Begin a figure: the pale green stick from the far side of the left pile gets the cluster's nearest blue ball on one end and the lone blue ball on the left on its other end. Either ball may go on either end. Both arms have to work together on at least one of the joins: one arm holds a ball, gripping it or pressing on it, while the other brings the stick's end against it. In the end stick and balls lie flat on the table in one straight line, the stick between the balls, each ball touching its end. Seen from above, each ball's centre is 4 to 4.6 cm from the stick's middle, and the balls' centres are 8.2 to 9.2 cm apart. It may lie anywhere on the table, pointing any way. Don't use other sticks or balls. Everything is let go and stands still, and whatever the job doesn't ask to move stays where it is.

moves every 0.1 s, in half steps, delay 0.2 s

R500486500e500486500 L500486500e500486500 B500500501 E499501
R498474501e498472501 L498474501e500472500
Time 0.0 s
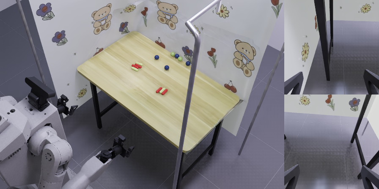C550 R482980555563536569574498433089e372971440 L380981636558535574578501438089e285969509 E500531

R498462501e498460501 L498462501e500460500
R498456501e498456501 L498456501e500456500
R498454501e498454501 L498456501e500454500
R498454501e498454501 L498456501e500454500
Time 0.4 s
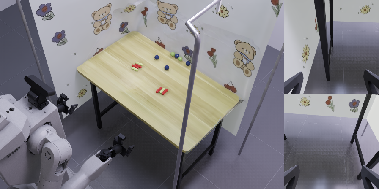C550 R482976555563536569574498433089e372967440 L381977636558535574578501438089e285966509 E500531

R501454502e501454502 L498454501e500454500
R500454500e500454500 L498454501e500454500
R500454500e500454500 L500454500e500454500
R500454500e500454500 L500454500e500456500
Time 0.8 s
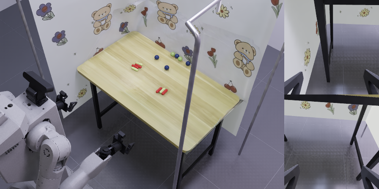C550 R482969555563536569574498433089e372960440 L381970636558535574578501438089e285959509 E500531

R500454500e500454500 L498454501e500456500
R500454500e500454500 L498456501e500454500
R500456500e500454500 L498456501e500454500
R500456500e500454500 L498454501e500454500
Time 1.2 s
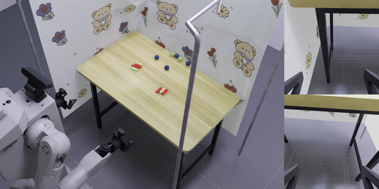C550 R482962555563536569574498433089e372954440 L381963636558535574578501438089e285952509 E500531

R498454501e500454500 L500454500e500454500
R500452500e500454500 L500454500e500454500
R500452500e500454500 L498456501e500454500
R501454502e500454500 L500456500e500454500
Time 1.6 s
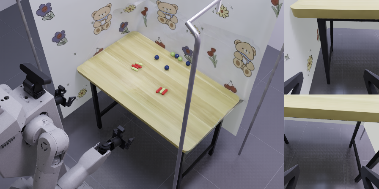C550 R482955555563536569574498433089e372946440 L381956636558535574578501438089e285945509 E500531

R501454502e501454502 L500454500e500454500
R500454500e500454500 L498454501e500454500
R500454500e500454500 L498454501e500456500
R500454500e500454500 L500454500e500456500
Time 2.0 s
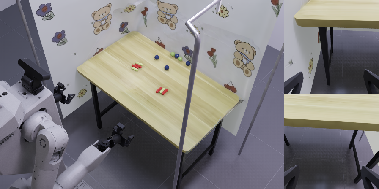C550 R482948555563536569574498433089e372939440 L381949636558535574578501438089e285938509 E500531

R500454500e500454500 L500454500e500456500
R498454501e500454500 L498456501e500454500
R500454500e500454500 L498456501e500454500
R500454500e500454500 L500454500e500454500
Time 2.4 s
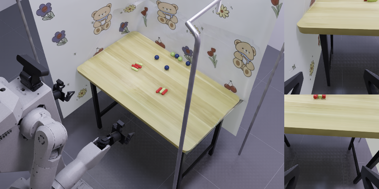C550 R482941555563536569574498433089e372932440 L381942636558535574578501438089e285931509 E500531

R500454500e500454500 L500454500e500454500
R500454500e500454500 L498454501e500454500
R500454500e500454500 L500456500e500454500
R500454500e500454500 L500454500e500454500
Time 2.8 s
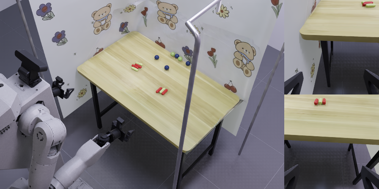C550 R482934555563536569574498433089e372925440 L381935636558535574578501438089e285924509 E500531

R500454500e500454500 L500454500e500454500
R500454500e500454500 L500454500e500454500
R500454500e500454500 L500454500e500456500
R500460500e500462500 L498462501e500462500
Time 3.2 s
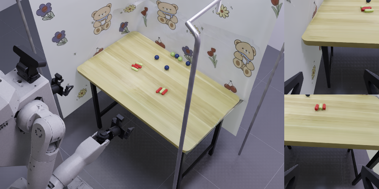C550 R482926555563536569574498433089e372918440 L381927636558535574578501438089e285916509 E500531

R500476500e500476500 L500476500e500476500
R500490500e500486500 L500490500e500486500
Re500488500 L500496500e500490500
Re500490500 Le500490500
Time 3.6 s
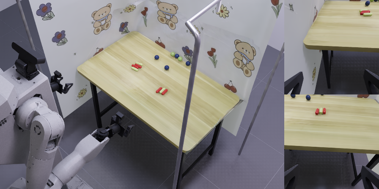C550 R482922555563536569574498433089e372914440 L381923636558535574578501438089e286913509 E500531

Re498490501 Le500490500
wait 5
R500496500
R500496500
hold
L501496502
L501496502
L500496500
hold
hold
L501496502 B504497500
L500496500 B508494500
L500496500 B512492500
B515489500
B516488500
B516488500
B517488500
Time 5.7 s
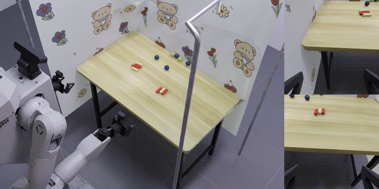C550 R484922555563536569574498433089e374914441 L383923637558535574578501438089e288913509 E500531

B517488500
B517488500
B517488500
B516488500
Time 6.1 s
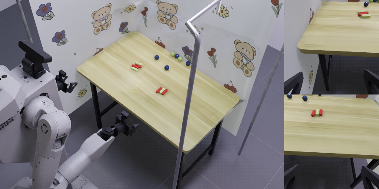C550 R489922557563536569574498433089e379914442 L388923638558535574578501438089e293913510 E500531

B516488500
B516488500
B517488500
B517488500
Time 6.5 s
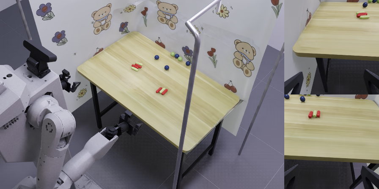C550 R494922558563536569574498433089e384914443 L393923639558535574578501438089e298913512 E500531

B517488500
B517488500
B516488500
B516488500
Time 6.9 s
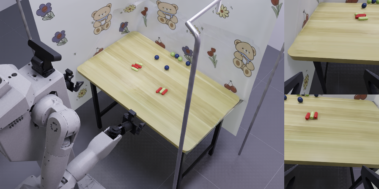C550 R499922559563536569574498433089e389914444 L398923641558535574578501438089e303913513 E500531

B516488500
B517488500
B517488500
B517488500
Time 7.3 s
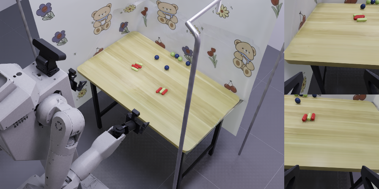C550 R504922560563536569574498433089e394914445 L403923642558535574578501438089e308913514 E500531

B517488500
B517488500
B516488500
B516488500
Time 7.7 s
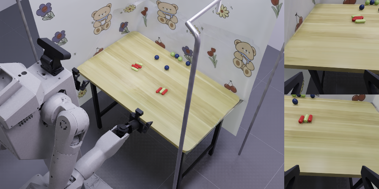C550 R509922561563536569574498433089e399914447 L408923643558535574578501438089e312913515 E500531

B516488500
B517488500
B517488500
B517488500
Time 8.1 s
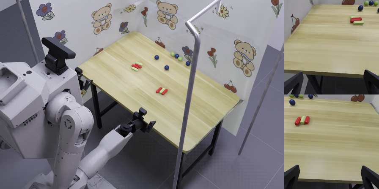C550 R514922562563536569574498433089e404914448 L413923644558535574578501438089e317913516 E500531

B517488500
B517488500
B516488500
B516488500
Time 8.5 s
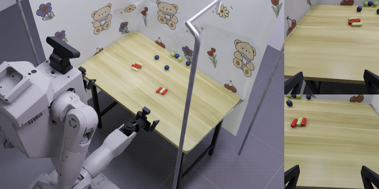C550 R519922564563536569574498433089e409914449 L418923645558535574578501438089e323913518 E500531

B516488500
B517488500
B517488500
B517488500
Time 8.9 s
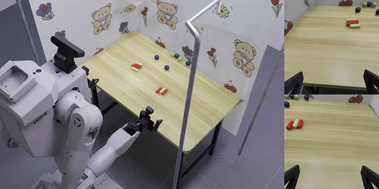C550 R523922565563536569574498433089e413914450 L422923646558535574578501438089e327913519 E500531

B517488500
B517488500
B516488500
B516488500
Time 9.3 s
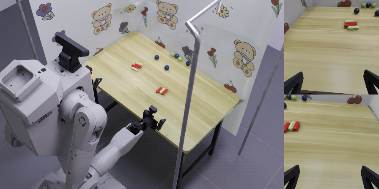C550 R528922566563536569574498433089e418914451 L427923648558535574578501438089e332913520 E500531

B516488500
B517488500
B517488500
B517488500
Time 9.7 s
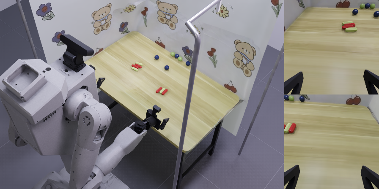C550 R533922567563536569574498433089e423914453 L432923649558535574578501438089e337913521 E500531

B517488500
B517488500
B516488500
B516488500
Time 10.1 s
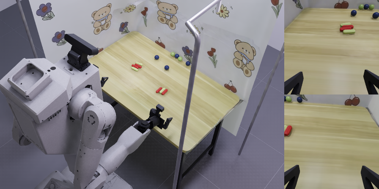C550 R539922569563536569574498433089e429914454 L438923650558535574578501438089e342913522 E500531

B516488500
B517488500
B517488500
B517488500
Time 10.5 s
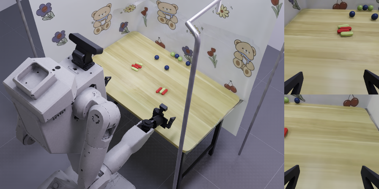C550 R543922570563536569574498433089e433914455 L442923651558535574578501438089e347913523 E500531

B517488500
B516488500
B516488500
B516488500
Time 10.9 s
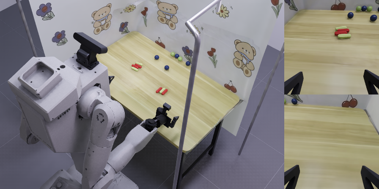C550 R548922571563536569574498433089e438914456 L447923652558535574578501438089e351913525 E500531

B517488500
B517488500
B517488500
B517488500
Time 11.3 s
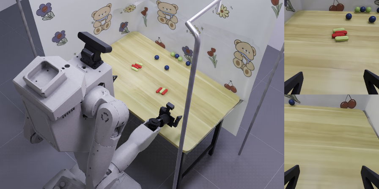C550 R553922572563536569574498433089e443914457 L452923654558535574578501438089e356913526 E500531

B517488500
B516488500
B516488500
B516488500
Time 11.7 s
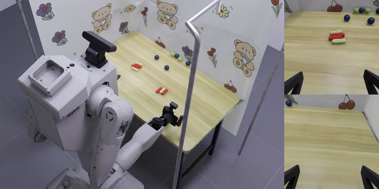C550 R558922573563536569574498433089e448914459 L457923655558535574578501438089e361913527 E500531

B517488500
B517488500
B517488500
B517488500
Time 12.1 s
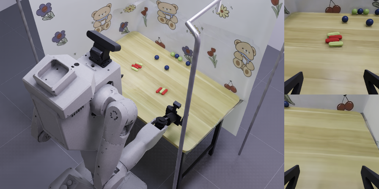C550 R562922574563536569574498433089e452914460 L461923656558535574578501438089e366913528 E500531

B517488500
B516488500
B516488500
B516488500
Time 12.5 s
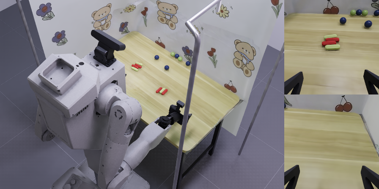C550 R567922576563536569574498433089e457914461 L466923657558535574578501438089e371913529 E500531

B517488500
B517488500
B517488500
B517488500
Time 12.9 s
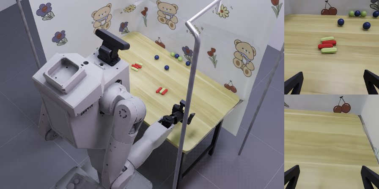C550 R572922577563536569574498433089e462914462 L471923658558535574578501438089e376913531 E500531

B516488500
B516488500
B516488500
B513491500
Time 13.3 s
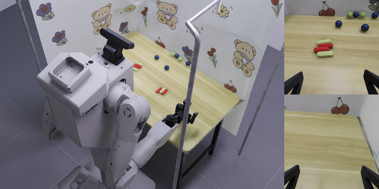C550 R577922578563536569574498433089e467914463 L476923660558535574578501438089e381913532 E500531

B509494500
B505497500
hold
hold
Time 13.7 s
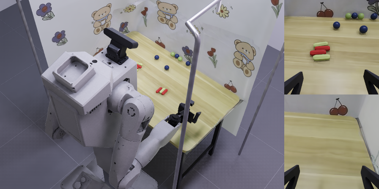C550 R581922579563536569574498433089e471914464 L480923661558535574578501438089e384913533 E500531

hold
R496498508500498500476 L500498503500502500460
R494498515500498500476 L501498504498504501460
R490498535497494500488 L503500510500508503460
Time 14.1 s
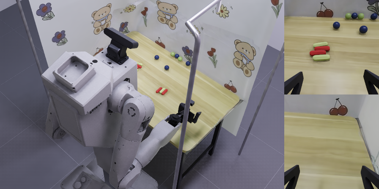C550 R581922579563536569574498433083e471914465 L480923661558535574578501438082e384913533 E500531

R486498551497492500500 L503498516500512506479
R481500574497488500500 L504500526499518508495
R477500585496486501500e551518533 L505502530499522508500
R471500608494482500500e560520546 L504502539501526510500
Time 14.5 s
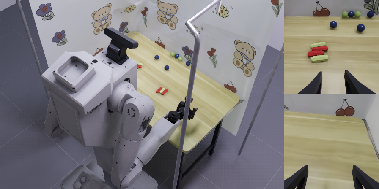C550 R578922586560537571577498436064e474916468 L481924662562538569574502433033e382913538 E500531

R472496618493480498500 L505504540499530511500
R469498628493480498500 L506506545499532514500
R485494581497488500500 L503500537501522510500
R483496582497488500500 L504500539501522510500
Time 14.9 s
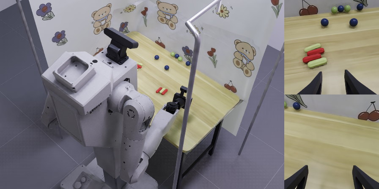C550 R571924608550541576584495447064e483920477 L482926667572543555559505419033e374914554 E500531

R493500548497494500500 L505502525498518507500
R475504582496486501500 L506508529498524510500
R488490557499492498500 L502500530499518508500
R476500583496486501500 L504502539499524511500
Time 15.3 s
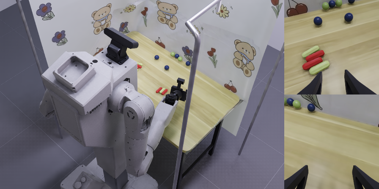C550 R567925622544543579589494454064e491922487 L483927673577548542545507411033e369912570 E500531

R485492557499492498500 L503500529499520508500
R476504583496486501500 L505500537501526510500
R484494558497492500500 L501498533501518507500
R474504584496486501500 L504506541499526511500
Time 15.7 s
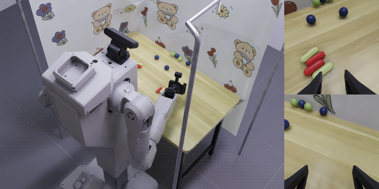C550 R563925637537545581592493462064e497923498 L484929678580554528528508404033e365908587 E500531

R470496604494476500500e565490571 L504506549499536514500
R464510619488466502500 L508506553497542515500
R488494576494478500500 L497492555502524512500
R503494560490468498500e597478544 L500488552503524510500
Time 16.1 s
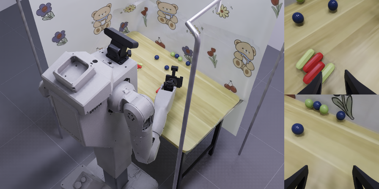C550 R555928652526549583596494474064e503922507 L486933681579560509508505400033e364903601 E500531

R491508560483450499500 L507500536499534511500
R484522568476438499500e655450560 L505512537499534514500
R498506578477436498500e660432585 L502496556502530512500
R497502581479436497500e649420596 L502488556502526509500
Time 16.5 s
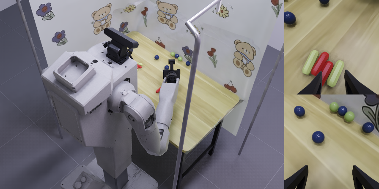C550 R550929664504555583600494499064e519919516 L487935687575566491486503401033e366896618 E500531

R492506580477434498500e638410608 L503490547502524509500
R492508575479436500500e618406612 L504496536501520507500
R498506569479440500500e601404614 L506494529500518506500
R506502560480448498500e582410606 L503494526501514504500
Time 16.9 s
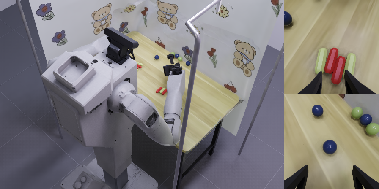C550 R547931675481562576596495528064e536911527 L487936695567571478467501406033e373891631 E500531

R510498552485456497500e563416596 L504496520501510504500
R511494541489468496500e543434576 L503494513500506503500
R512492529493482498500e525454552 L503494510
R505488519499494498500 L501498504
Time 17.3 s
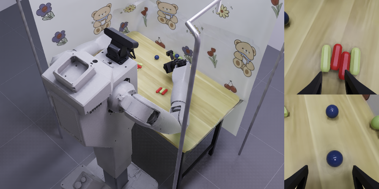C550 R545934682462568563586500552064e547901540 L487936699562573471459499409033e378889636 E500531

R495492507
R493504498
R496504498
hold
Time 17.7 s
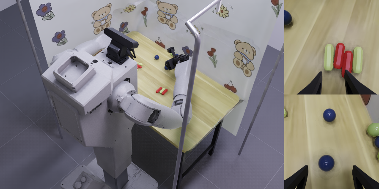C550 R547931685460569560583499556064e550896546 L487936700562573471458499409033e379889637 E500531

hold
hold
hold
hold
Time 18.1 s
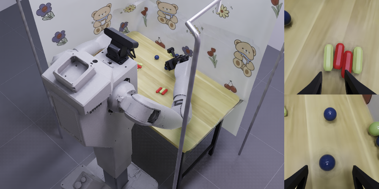C550 R547932685460569560583499556064e550896546 L487936699561573471458499409033e379889637 E500531

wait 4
R497502500 L505498496500502500500
R496506501 L506500492
R493518504 L516504484500506500500
R488528505 L523508478500506500500
R487530506 L525510487
R487526506 L523512499
R493516504 L515508508
